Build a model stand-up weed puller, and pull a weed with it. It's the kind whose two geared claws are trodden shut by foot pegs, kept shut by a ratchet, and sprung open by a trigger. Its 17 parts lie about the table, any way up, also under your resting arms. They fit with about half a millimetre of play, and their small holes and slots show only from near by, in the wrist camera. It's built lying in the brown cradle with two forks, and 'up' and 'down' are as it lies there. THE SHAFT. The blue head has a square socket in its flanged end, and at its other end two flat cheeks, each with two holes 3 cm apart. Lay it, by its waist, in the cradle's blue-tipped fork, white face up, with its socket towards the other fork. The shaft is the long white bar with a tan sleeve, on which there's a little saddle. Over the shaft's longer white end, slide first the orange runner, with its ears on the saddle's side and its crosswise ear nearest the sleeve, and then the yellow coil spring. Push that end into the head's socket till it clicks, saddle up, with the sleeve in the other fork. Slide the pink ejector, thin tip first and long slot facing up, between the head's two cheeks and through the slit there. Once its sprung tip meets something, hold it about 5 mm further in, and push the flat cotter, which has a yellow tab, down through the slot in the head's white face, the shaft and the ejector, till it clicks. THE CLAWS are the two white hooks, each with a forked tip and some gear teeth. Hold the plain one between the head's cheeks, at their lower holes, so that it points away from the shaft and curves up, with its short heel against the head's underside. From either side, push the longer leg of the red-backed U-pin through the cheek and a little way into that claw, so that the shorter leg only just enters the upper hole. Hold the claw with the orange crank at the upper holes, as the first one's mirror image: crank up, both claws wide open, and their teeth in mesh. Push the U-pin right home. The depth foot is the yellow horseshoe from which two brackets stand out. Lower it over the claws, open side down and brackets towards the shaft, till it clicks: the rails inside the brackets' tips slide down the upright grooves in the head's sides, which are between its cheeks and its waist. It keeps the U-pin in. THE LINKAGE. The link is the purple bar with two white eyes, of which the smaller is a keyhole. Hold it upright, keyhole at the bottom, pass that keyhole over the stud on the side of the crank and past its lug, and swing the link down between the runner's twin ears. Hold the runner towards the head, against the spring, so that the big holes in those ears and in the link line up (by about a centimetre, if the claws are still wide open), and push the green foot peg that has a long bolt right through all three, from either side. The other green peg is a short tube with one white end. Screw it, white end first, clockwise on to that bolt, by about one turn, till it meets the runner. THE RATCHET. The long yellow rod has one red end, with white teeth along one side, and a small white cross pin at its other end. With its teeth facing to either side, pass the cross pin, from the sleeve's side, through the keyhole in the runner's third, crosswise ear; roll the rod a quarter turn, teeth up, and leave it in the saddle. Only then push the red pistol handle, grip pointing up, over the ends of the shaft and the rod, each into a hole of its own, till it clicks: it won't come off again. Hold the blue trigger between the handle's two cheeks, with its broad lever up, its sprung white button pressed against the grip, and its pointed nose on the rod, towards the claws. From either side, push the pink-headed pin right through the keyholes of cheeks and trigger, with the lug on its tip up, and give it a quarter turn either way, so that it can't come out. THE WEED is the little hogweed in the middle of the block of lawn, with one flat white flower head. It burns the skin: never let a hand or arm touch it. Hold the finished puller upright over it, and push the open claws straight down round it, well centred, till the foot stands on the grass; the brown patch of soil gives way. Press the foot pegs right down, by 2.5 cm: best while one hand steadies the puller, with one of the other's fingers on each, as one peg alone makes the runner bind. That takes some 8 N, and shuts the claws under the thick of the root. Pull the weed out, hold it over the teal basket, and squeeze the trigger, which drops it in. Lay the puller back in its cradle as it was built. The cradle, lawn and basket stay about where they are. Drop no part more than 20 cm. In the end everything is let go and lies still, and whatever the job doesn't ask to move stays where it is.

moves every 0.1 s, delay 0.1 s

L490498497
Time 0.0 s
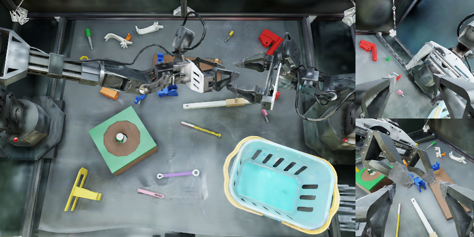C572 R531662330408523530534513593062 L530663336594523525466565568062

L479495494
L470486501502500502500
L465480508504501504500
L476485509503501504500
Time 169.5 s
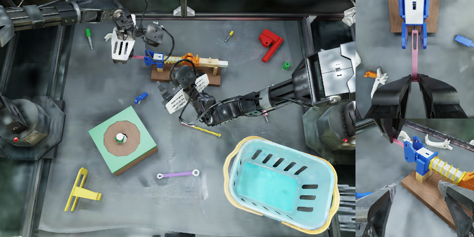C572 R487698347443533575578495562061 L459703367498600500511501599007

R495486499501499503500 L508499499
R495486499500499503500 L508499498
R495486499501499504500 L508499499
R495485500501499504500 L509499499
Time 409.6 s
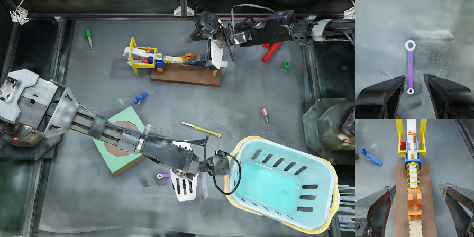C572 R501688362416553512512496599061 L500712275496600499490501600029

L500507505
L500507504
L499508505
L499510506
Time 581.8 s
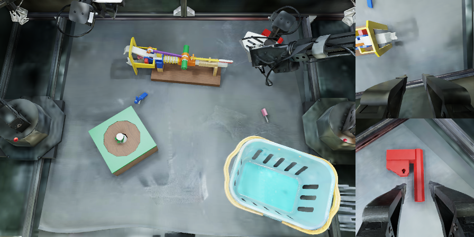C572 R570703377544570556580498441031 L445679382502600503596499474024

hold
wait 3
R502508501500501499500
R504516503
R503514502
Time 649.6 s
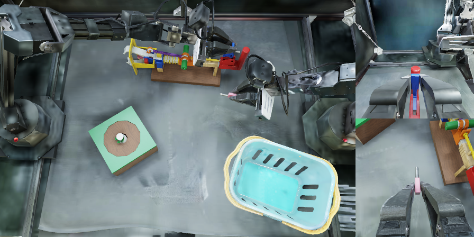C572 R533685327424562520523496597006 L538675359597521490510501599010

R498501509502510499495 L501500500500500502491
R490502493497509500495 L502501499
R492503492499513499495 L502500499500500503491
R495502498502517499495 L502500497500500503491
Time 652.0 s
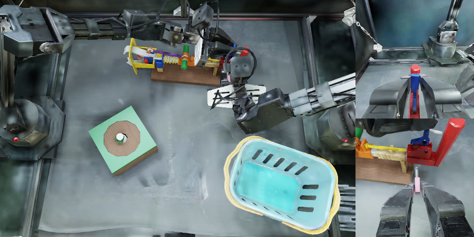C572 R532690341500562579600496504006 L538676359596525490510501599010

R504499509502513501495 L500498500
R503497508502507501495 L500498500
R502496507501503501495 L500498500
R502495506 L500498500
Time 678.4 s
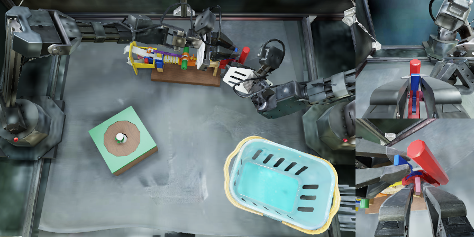C572 R537690354479552583586550491012 L540681359596525490510501599010

R501500497500500500492 L499500502
R501500497499500500491
R501501497499499500495 L499500502
R501501497500499507500
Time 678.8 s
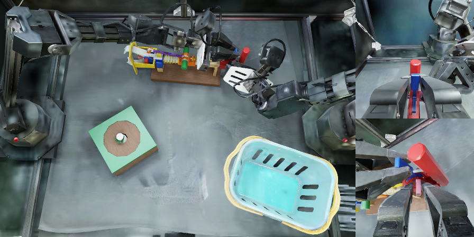C572 R537689355479552583586550491009 L540681359596525490510501599010

R501501497501500513500
R501502497502499517500
R502502497502498517500
R501502496502497516500
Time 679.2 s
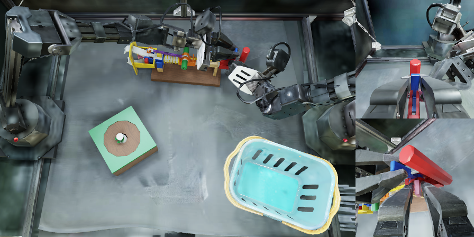C572 R538689355471546584575565489009 L540681359596525490510501599010

R501503496503497516500
R501504496503498516500
R501504496504498515500
R500504496503498515500
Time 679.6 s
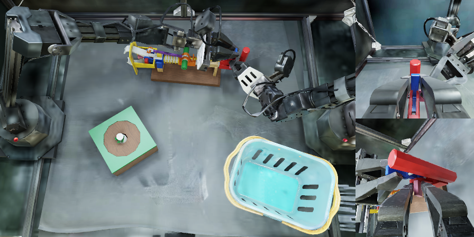C572 R539690355461536585557582491009 L540681359596525490510501599010

R501504496503498515500
R501504496503498515500
R501504496504497515500
R500503495504498516500
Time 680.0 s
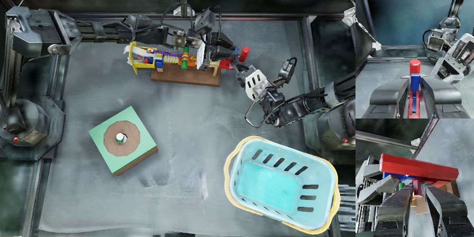C572 R539691355455524586536593493009 L540681359596525490510501599010

R500503495504498516500
R500504495504498516500
R500503495504498515500
R501503495503498515500
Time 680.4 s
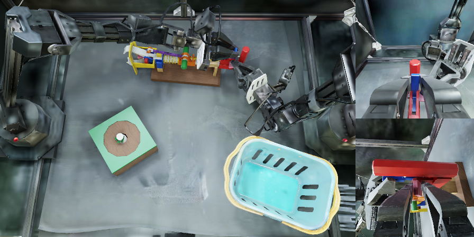C572 R540692355451510586512599496009 L540681359596525490510501600010

R500503495503498516500
R501503496503499509500
R500501496502499503500
R501502497
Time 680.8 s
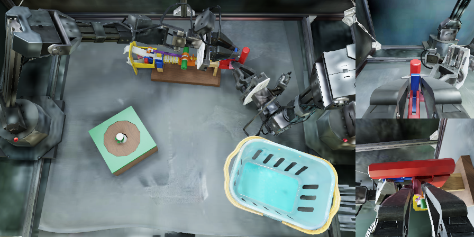C572 R540693354449499586495600498009 L540681359596525490510501599010

R501502497
R502501497
R502502497
R502502497
R502502497
R502501497
R502501497
R502501497
R502501497
R502501497
R502501498
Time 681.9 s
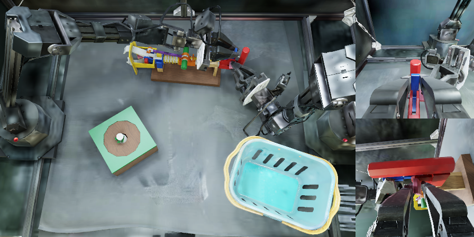C572 R539693354448499586494600498009 L540681359596525490510501599010

R502501499
R502501500
R502502500
R502502500
R502502500
R502502500
R502502500
R502501500
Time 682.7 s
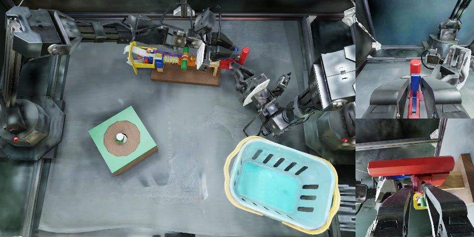C572 R539693354448499585495600498009 L540681359596525490510501599010

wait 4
R501499500
hold
hold
hold
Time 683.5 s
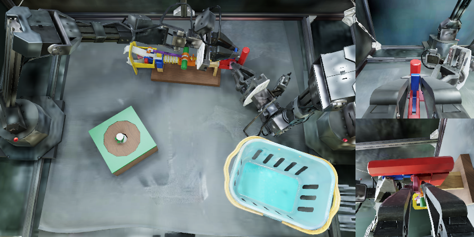C572 R540693354448499586496600499009 L540681359596525490510501599010

hold
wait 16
R501500500500500500491
R501501500500500500491
R500501500500500500494
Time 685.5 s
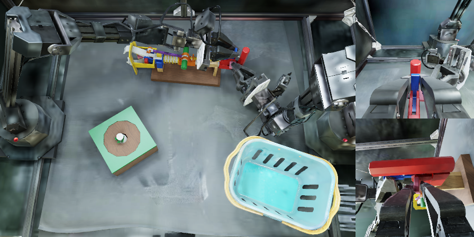C572 R540693354448499586495600498007 L540681359596525490510501600010

R500501500500500500495
R500501500500500500495
hold
R500501500500500499514 L500500500500500500517
R500500500500500500514 L500500500500500500517
R501501500500500499510 L500500500500500500513
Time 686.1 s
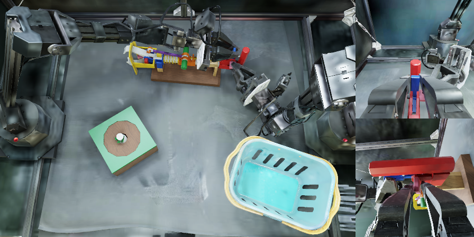C572 R540693354448499586495600498013 L540681359596525490510501600019

hold
hold
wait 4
R506500492500494501500 L491493501
R513500485500487501500 L482486502
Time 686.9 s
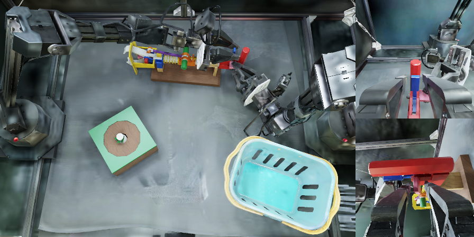C572 R540693353447499585496600498019 L540681359596525490510501599025

R512494484497487504500 L474475501
R509490487494489506500 L468470504499501498500
R505488490493491507500 L470473504
R503481495490494510500 L469476501499501498500
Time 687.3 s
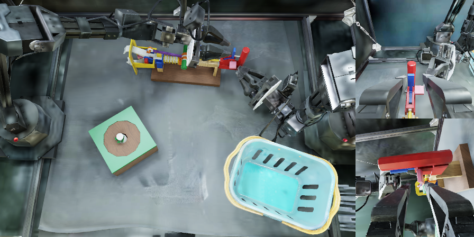C572 R544691349436500577491599493019 L532674358596525488511502599025

R501476498486496513500 L468478496499502498500
R500473499483497515500 L466477494498503498500
R501473499483496515500 L465478494498503498500
R497480500482496513500 L464481493497503499527
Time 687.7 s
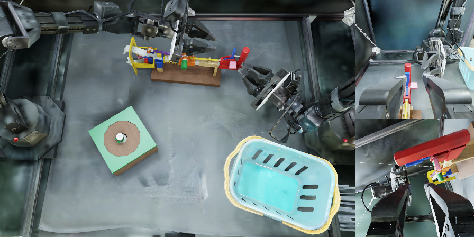C572 R544683347430501572477594476019 L521666356596522485515503599025

R492488500481496511500 L463484490497503499527
R484498500480495507500 L463486488497504499515
R477504500479494504500 L463487488497504499500
R471506500478494503500 L464488487497503500500
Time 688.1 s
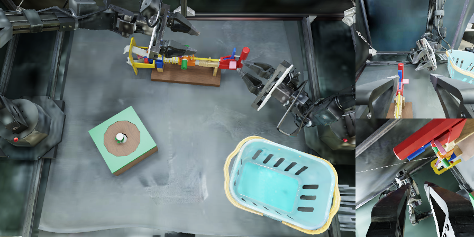C572 R541680346425510566470583453019 L508659352596520480519506598051

R468505499478494502500 L464489486498503500500
R467502498479494501500 L465489485498504499500
R467499498479494500500 L465491485497504499500
R469494499479493499500 L467489485498504499500
